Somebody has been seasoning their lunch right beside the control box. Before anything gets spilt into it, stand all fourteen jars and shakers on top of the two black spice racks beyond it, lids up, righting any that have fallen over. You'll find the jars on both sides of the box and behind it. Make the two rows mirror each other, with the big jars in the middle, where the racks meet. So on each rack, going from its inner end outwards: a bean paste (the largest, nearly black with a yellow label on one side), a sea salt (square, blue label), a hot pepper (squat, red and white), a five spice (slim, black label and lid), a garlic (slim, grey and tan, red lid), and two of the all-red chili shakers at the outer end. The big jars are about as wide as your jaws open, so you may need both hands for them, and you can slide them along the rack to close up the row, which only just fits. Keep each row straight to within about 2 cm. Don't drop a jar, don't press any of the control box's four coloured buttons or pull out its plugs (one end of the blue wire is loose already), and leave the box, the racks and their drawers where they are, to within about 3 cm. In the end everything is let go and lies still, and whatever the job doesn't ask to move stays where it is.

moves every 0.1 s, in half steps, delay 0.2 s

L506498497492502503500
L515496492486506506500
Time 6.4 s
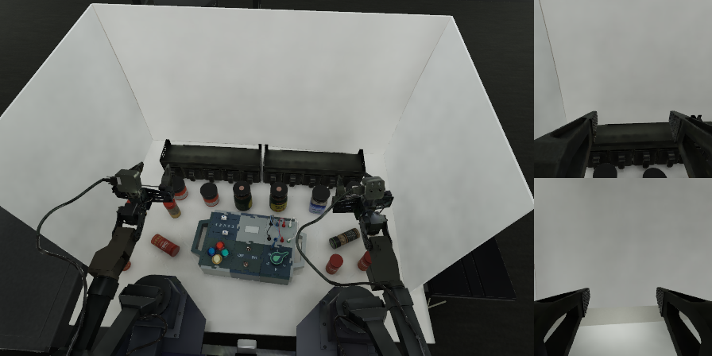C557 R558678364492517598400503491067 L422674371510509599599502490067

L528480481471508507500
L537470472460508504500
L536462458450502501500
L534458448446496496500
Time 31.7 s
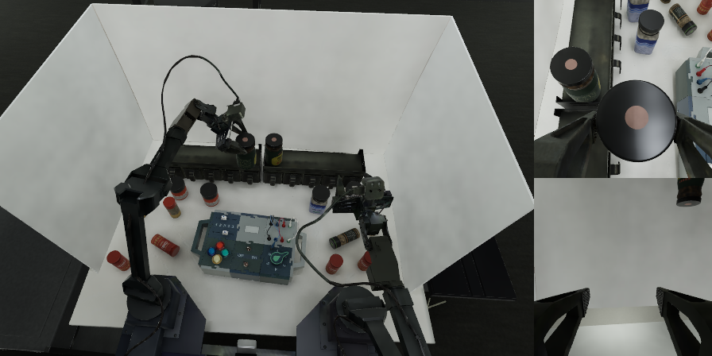C557 R558678364492518598400503491067 L483702414569572496498497400066

L497524587506464497490
L496524559506476497490
L496508537506486497490
L497500523505492498490
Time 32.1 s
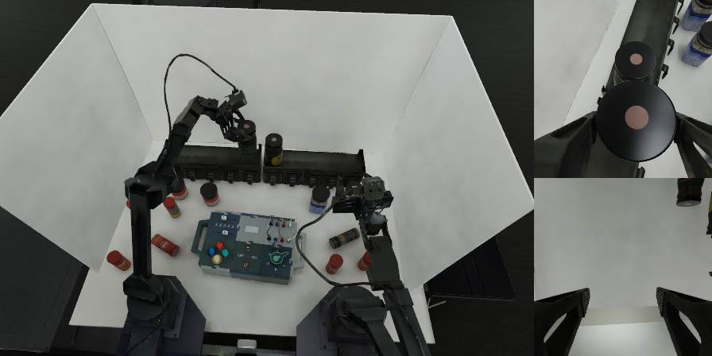C557 R558678364492518598400503491067 L483706430568572515523499403066

L497498514
L497498514
L500498513
L500496513
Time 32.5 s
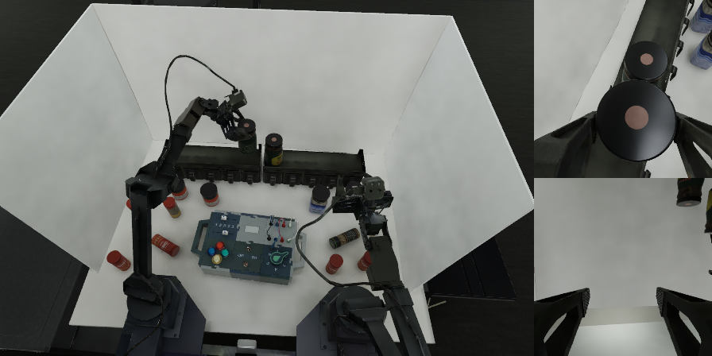C557 R558678364492518598400503491067 L482707432567572518526500403066

L498494512
L499492511
L498492508
L497496505
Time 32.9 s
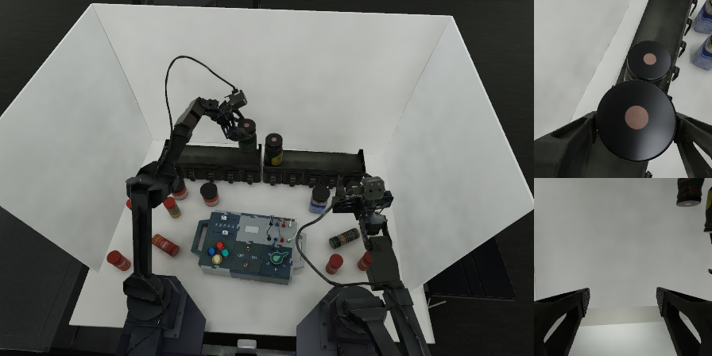C557 R558678364492518598400503491067 L483708433567572519527500404066

L496498503
L500498500
hold
hold
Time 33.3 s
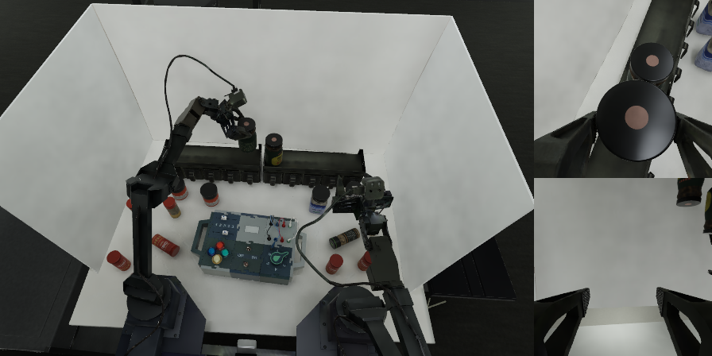C557 R558678364492518598400503491067 L482707433567571520527501404066

hold
L504518500
L508540497
L512554495
L514562491
L513546489
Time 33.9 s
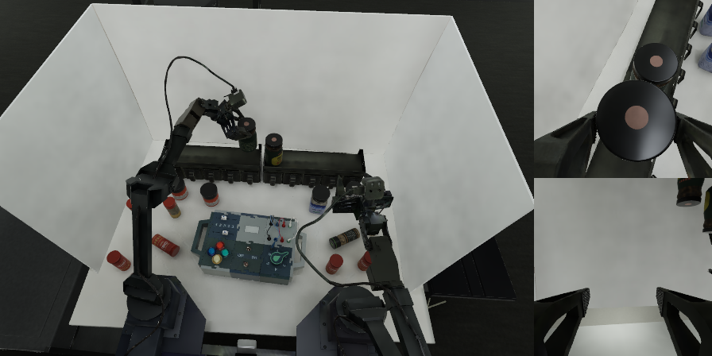C557 R558678364492518598400503491067 L482709434568571521529502404066

L510528489
L511516488
L510514489
L510530489
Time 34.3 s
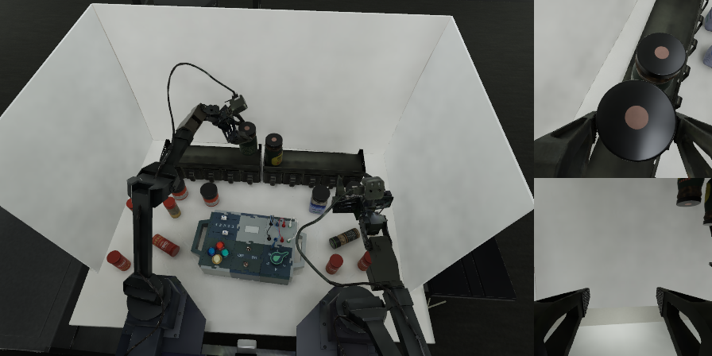C557 R558678364492518598400503491067 L483714434567571522529502404066

L508546489
L509556491
L508558493
L513546493
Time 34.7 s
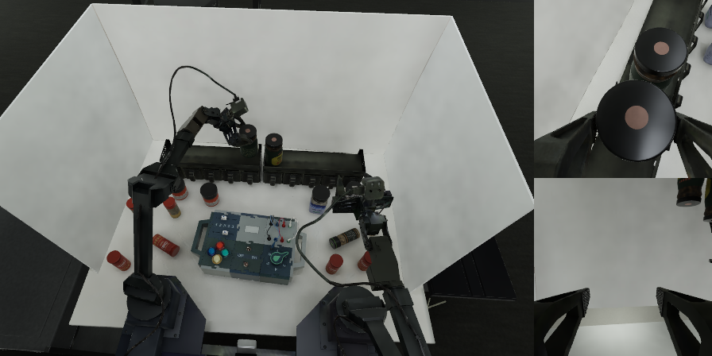C557 R558678364492518598400503491067 L483718434567571521529501404066

L518534491
L516520491
L511514492
L506512492
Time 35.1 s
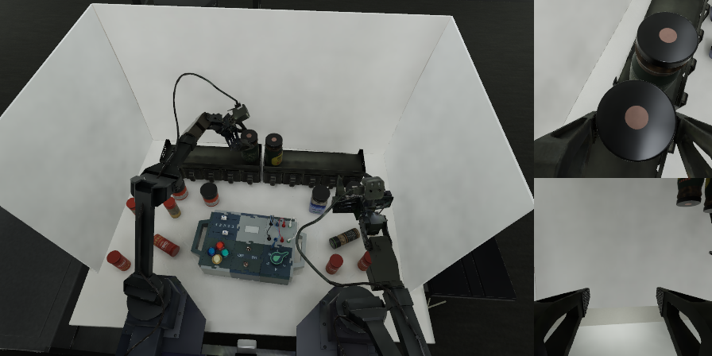C557 R558678364492518598400503491067 L484724434567571521529501404066

L503508495
L503508495
L504508493
L501506494498502499514
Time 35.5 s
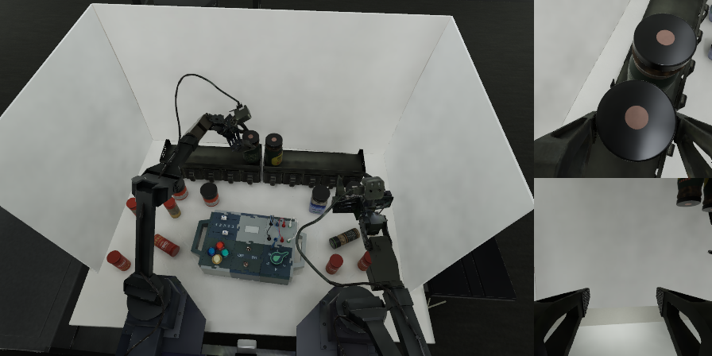C557 R558678364492518598400503491067 L485725434567571521529501404066

L503504495
hold
hold
hold
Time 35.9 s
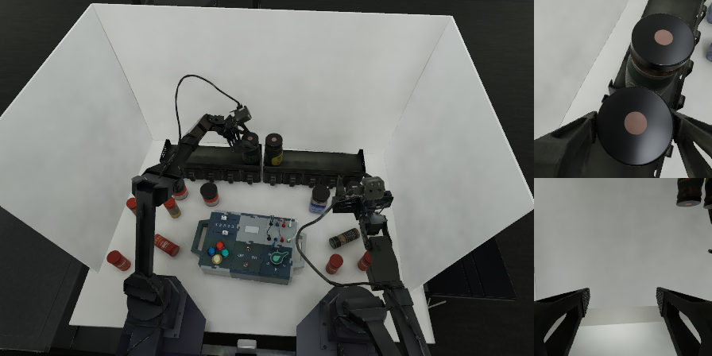C557 R558678364492518598400503491067 L486725433568570520528500404067

L496492500
L493486496
L488466496
L484450496
L481430497
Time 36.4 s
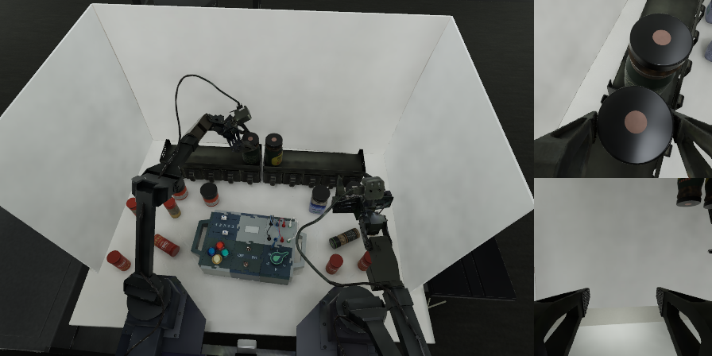C557 R558678364492518598400503491067 L486725433568571519527500404067

L476418499
L499424484509512505500
L523438469514524507500
L571466443521544511500
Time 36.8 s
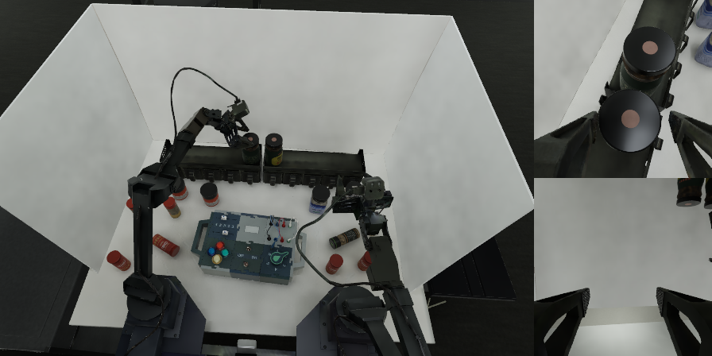C557 R558678364492518598400503491067 L484716431568571517526499403067

L610488420526560511500
L638514406522564509500
L644528404518558505500
L636554409502538501500
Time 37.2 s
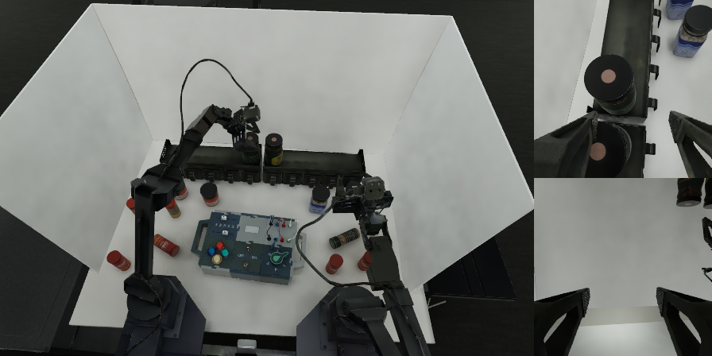C557 R558678364492518598400503491067 L496712421568573507498511401067

L630578417489520499500
L623594425480506496500
L619602425475498496500
L601608433474494498500
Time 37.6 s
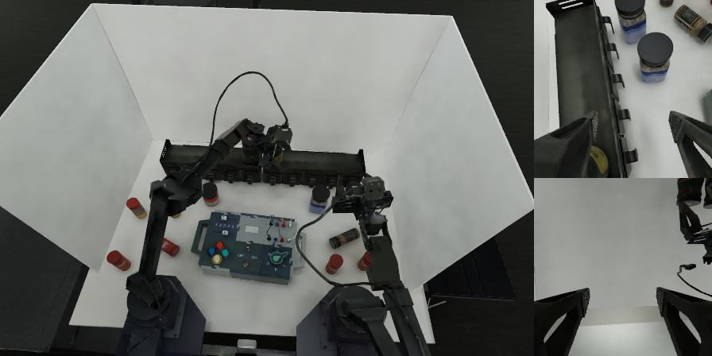C557 R558678364492518598400503491067 L521719404568573493475514404067

L582604444479492498500
L550584465485494499500
L526570480490494502500
L506546494494496503500
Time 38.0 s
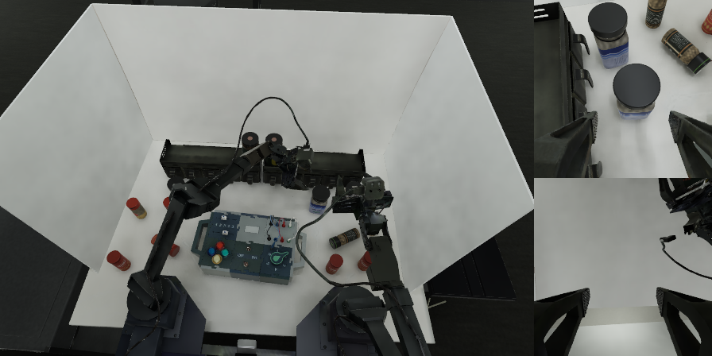C557 R558678364492518598400503491067 L539734393571569486477504403067

L499532497496496503500
L496522498
L496518498
L495516497
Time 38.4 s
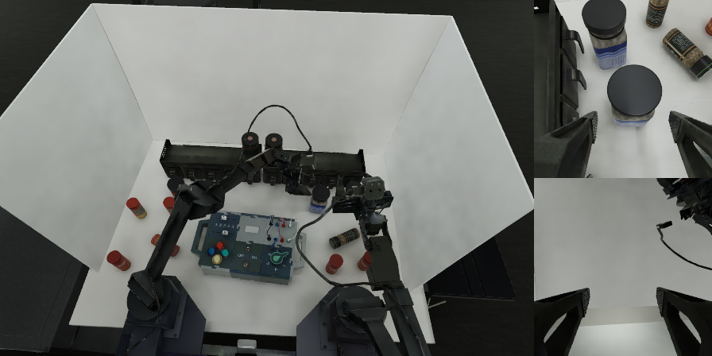C557 R558678364492518598400503491067 L541739391571569486479502402067

L496516498
L496512498
L498510499
L499504497
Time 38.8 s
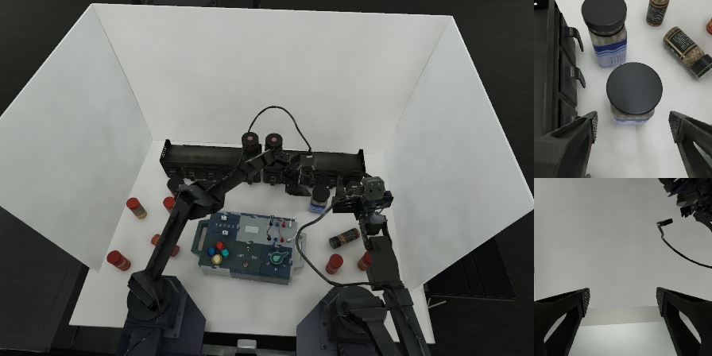C557 R558678364492518598400503491067 L541740391571569486480501402067

L498504499
hold
hold
hold
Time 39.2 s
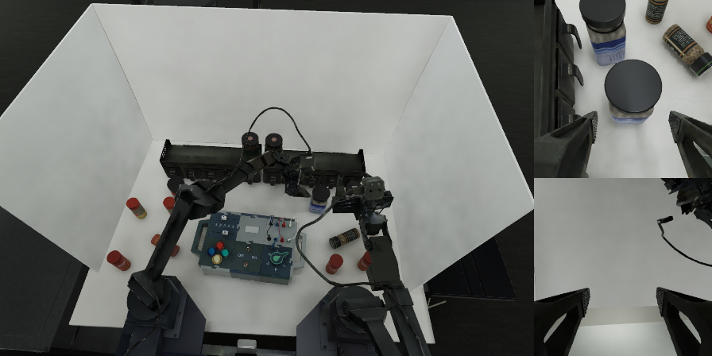C557 R558678364492518598400503491067 L540741391570570486480500402067

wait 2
L502520501
L503540499
L507564495
L513572493
L525560491
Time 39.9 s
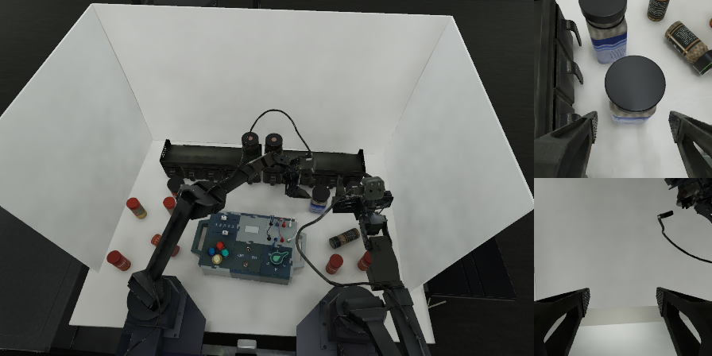C557 R558678364492518598400503491067 L541745391571569486480501402067

L535544489
L541518490
L541504495
L538498497
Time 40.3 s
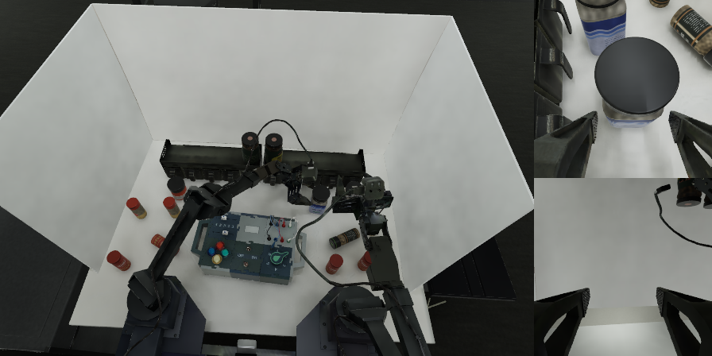C557 R558678364492518598400503491067 L544755390570570485480499402067

L537496499
L533496497
L530496498
L521492500
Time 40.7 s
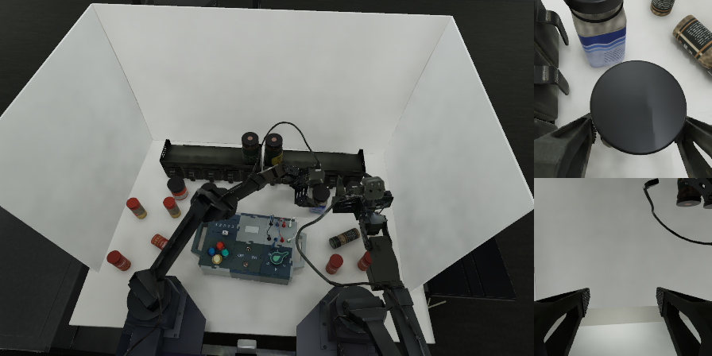C557 R558678364492518598400503491067 L550756388570570486480500402067

L510492503
L504494505
L504492505
L504492502
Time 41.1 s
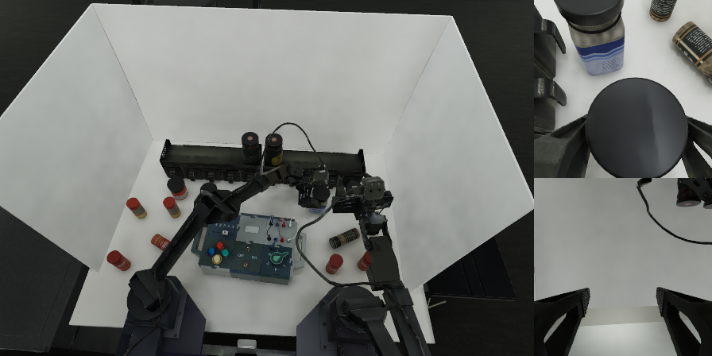C557 R558678364492518598400503491067 L553757387570570485480500402067

L504492502
L503494504500500500460
L503494504500500500460
L501494503501500498460
L503498499501500498460
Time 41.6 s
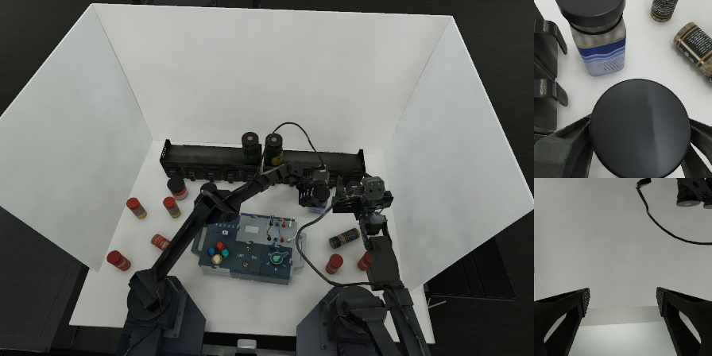C557 R558678364492518598400503491067 L553756388570570485480500402062

L502496501501500498460
hold
hold
L501476498
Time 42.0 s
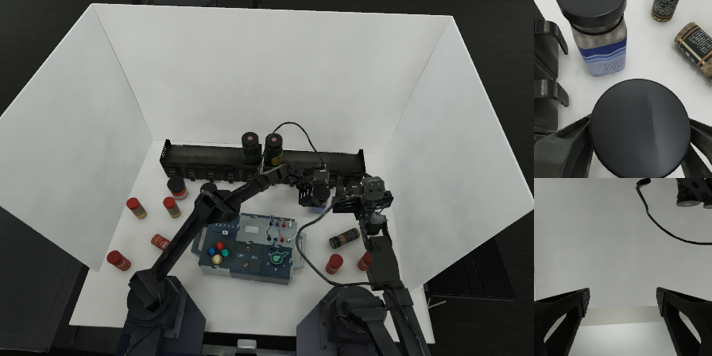C557 R558678364492518598400503491067 L553756388570570486480500402062

L500454500
L498428499
L500400504
L476372512505510496490
L450360517505522496490
L417358529506530497490
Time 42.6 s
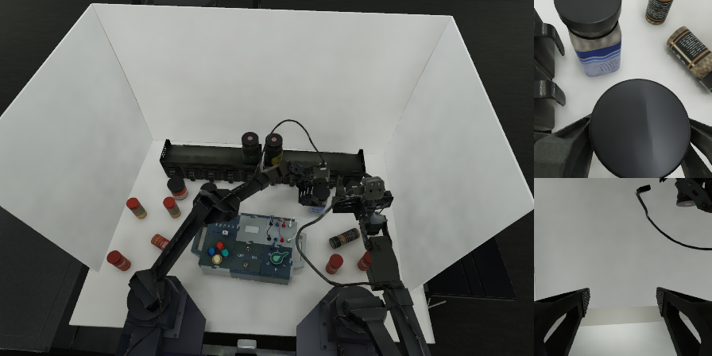C557 R558678364492518598400503491067 L552752386568571482478497402062

L393362541507534495490
L376374546510534494490
L373384544510534494490
L375392536509530496490
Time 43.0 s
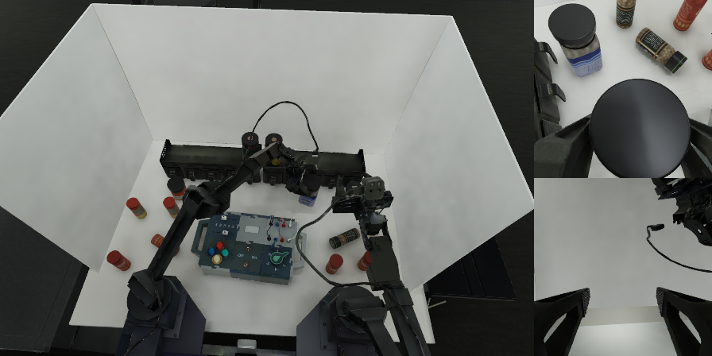C557 R558678364492518598400503491067 L539735388563571468459495409062

L375396531509528496490
L374404533507522495490
L369414537505516496490
L367422543504508497490
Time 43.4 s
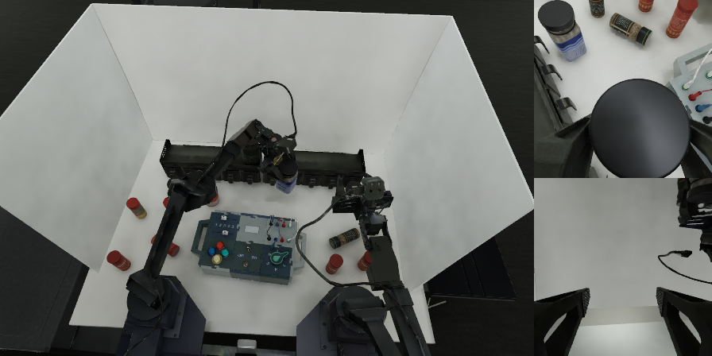C557 R558678364492518598400503491067 L518723394557570458443497418062

L365426546
L366432552504494497490
L368434553504488497490
L373440560503474499490
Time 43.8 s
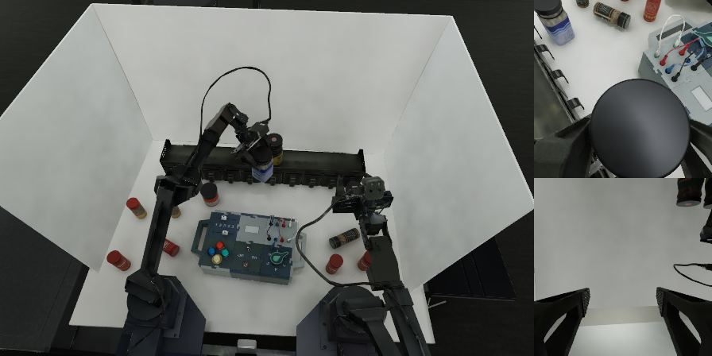C557 R558678364492518598400503491067 L495714402556569454439496421062

L376450568503464504490
L392464585504448505490
L407478600507438504490
L444506602507438499490
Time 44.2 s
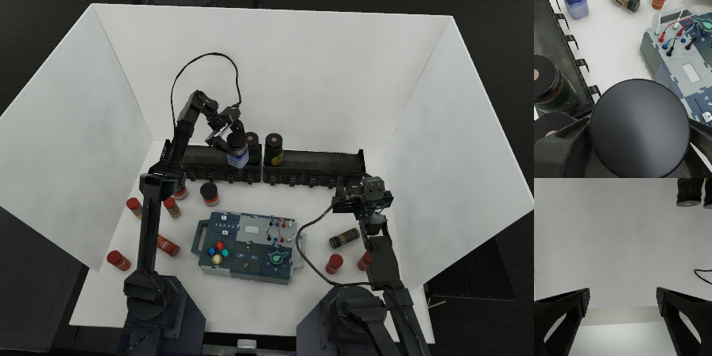C557 R558678364492518598400503491067 L474708413561570464453495412062

L475530600506442497490
L498538572505462496490
L509544543501478494490
L509530518498492495490
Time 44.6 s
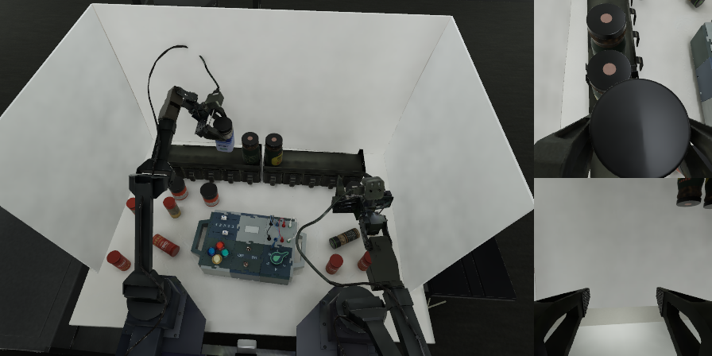C557 R558678364492518598400503491067 L464709430570571491487500401062

L505514507
L503504499
hold
L502494501
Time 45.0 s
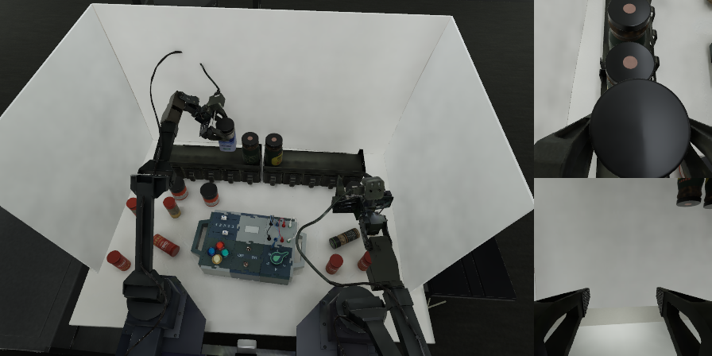C557 R558678364492518598400503491067 L465714434571570495493499400062

L503496499
L500496500
L502496501
hold
R505518507490502502500 L506518501
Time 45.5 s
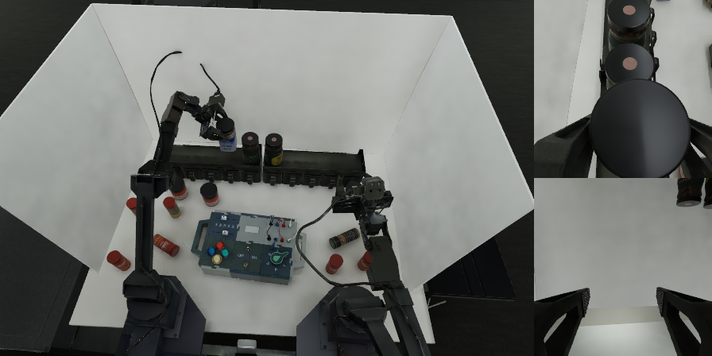C557 R558678364492518598400503491067 L466714434572569494493499400062

R510536515478504502500 L512538502
R523572530459512505500 L514560503
R534594543444518507500 L516570499
R543622547432526509500 L512572499
R550632547426530511500 L508574497
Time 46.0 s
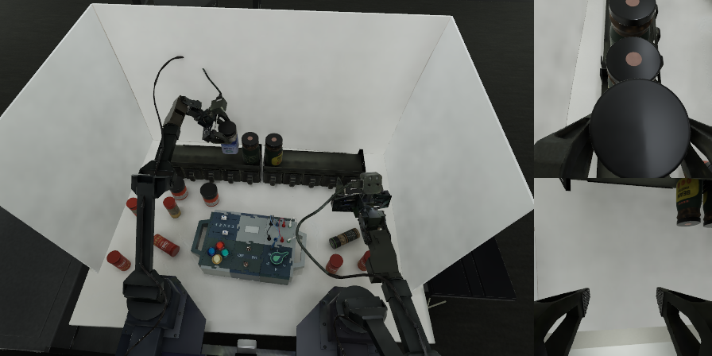C557 R560687367495534594400500494067 L467720435572569495493500400062

R554638544429534510500 L508560497
R555634541434536510500 L513544498
R551630536443536506500 L509526496
R549626535448536504500 L507516495
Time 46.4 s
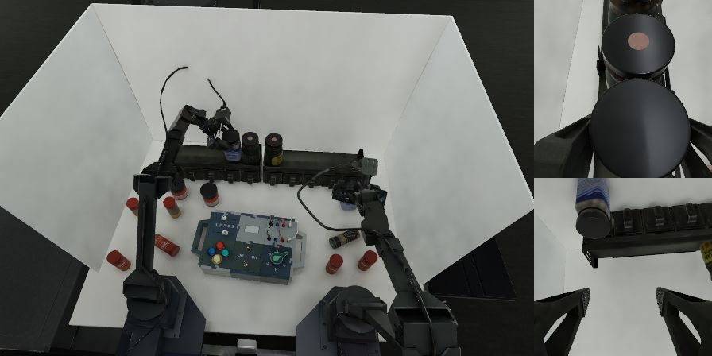C557 R568711375506571570401494515067 L469730435572569496493501400062

R539610529462528503500 L505510496
R532596526475522500500 L502510496
R522564518488514501500 L502508496
R513542514496508500500 L500506496
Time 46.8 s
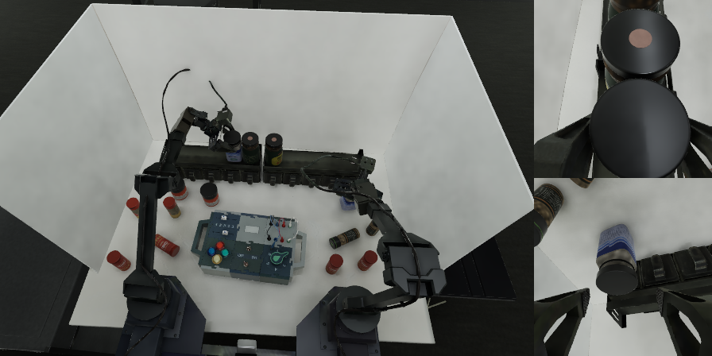C557 R576734380515589543407499536067 L470732435572569495493500400062

R508514511 L499504497499500502514
R505498507 L498502499499500502506
R503490506 L500500500500500500505
R502488505
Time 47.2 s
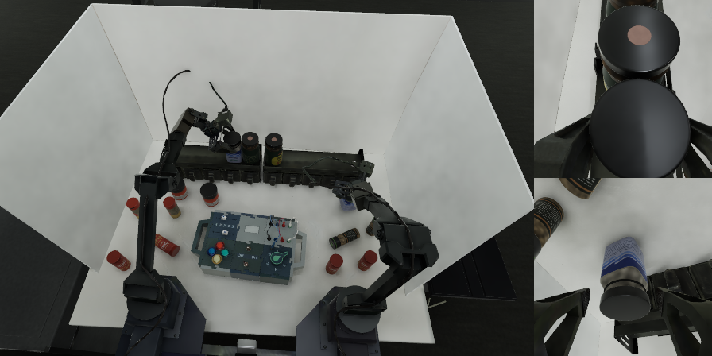C557 R578743381517591537408501540067 L470733434572569495493500400063

R502488505
R502488505 L496502500
R502488505 L488502501
R501490503 L479498500
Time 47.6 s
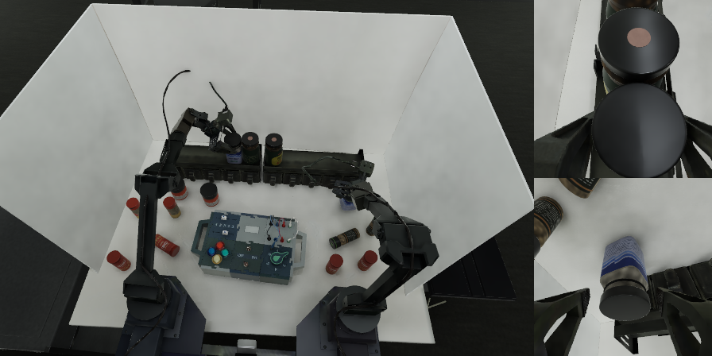C557 R578743382517591537409501540067 L471733434572569495493500400066

R502492501 L472496501
R502492501 L461494505
R502496501 L448486504
L443472506
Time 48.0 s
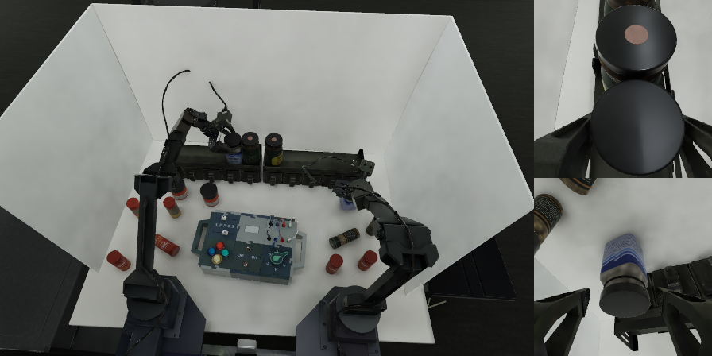C557 R578742382517591538409501541067 L469733434572569494492499400066

L438458506501496503500
L435444507503496504500
L450424496496488516500
L465412481489478530500
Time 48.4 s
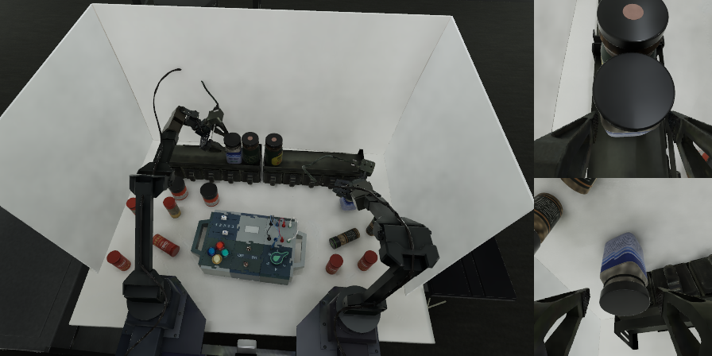C557 R578742382517591538409500541067 L461730434572569493493498400066

L507394452485468546500
L545392424484462557500
L582396401489458555500
L595402394497454553500
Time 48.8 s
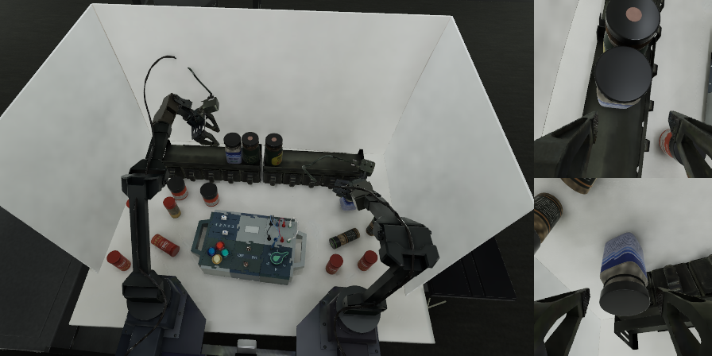C557 R578742382517591538409500541067 L456716430557582497511488401066

L588406393510452541500
L580410395517452532500
L577408398527454517500
L576410400533456506500
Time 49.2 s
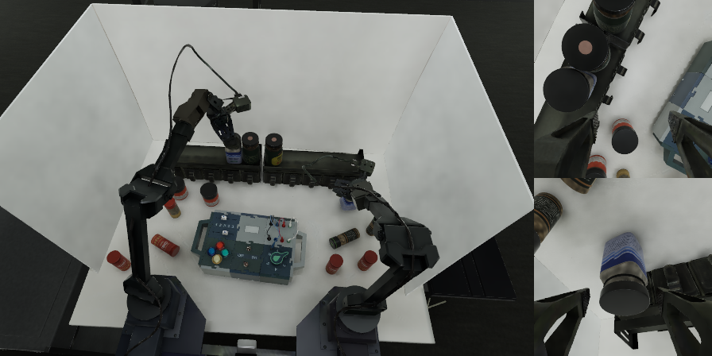C557 R578742382517591538409500541067 L474698411530595508542494409066

L578414399536460492500
L580414400537464481500
L579414402537470468500
L579416402538476461500
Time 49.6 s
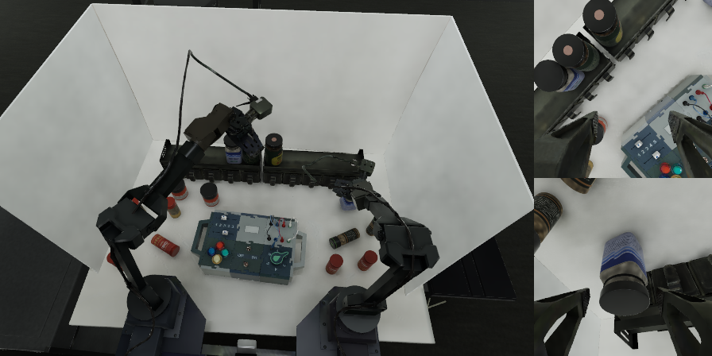C557 R578742382517591538409500541067 L489681391525591532565509425066

L570428415532484460500
L561442428527490462500
L541464456519494472500
L527480474515498481500
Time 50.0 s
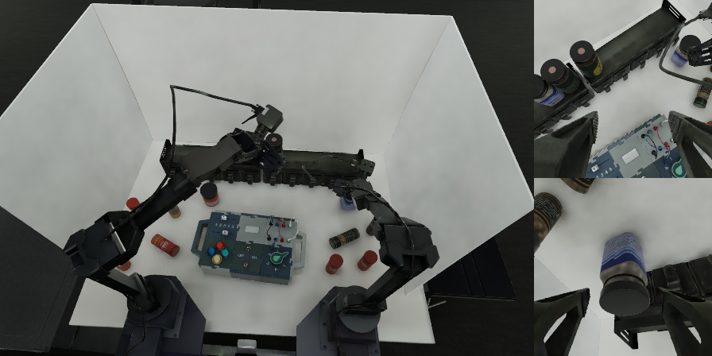C557 R578742382517591538409500541067 L503664373540574554577504437066

L514496494508498493500
L509508505
L505514507
L504514509
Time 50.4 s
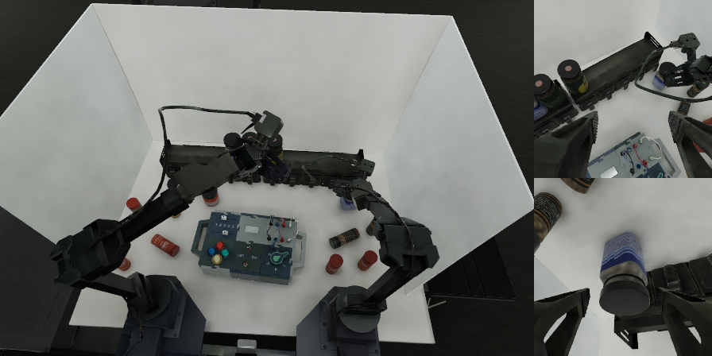C557 R578742382517591538409500541067 L507658366548565559578498438066

L504514509
L505518507
L504514509
L506514506
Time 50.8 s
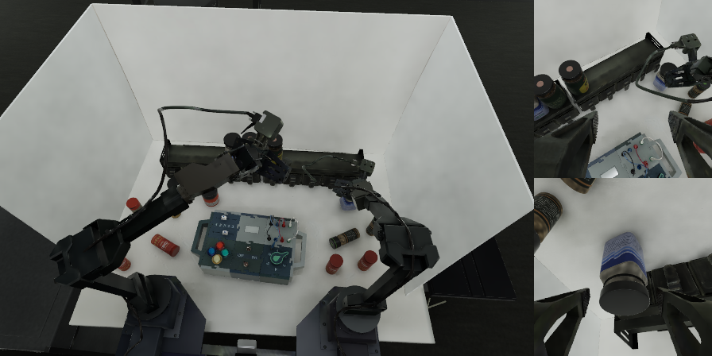C557 R578742382517591538409500541067 L507658367548564560579499438066

L504512505
L504506502
hold
hold
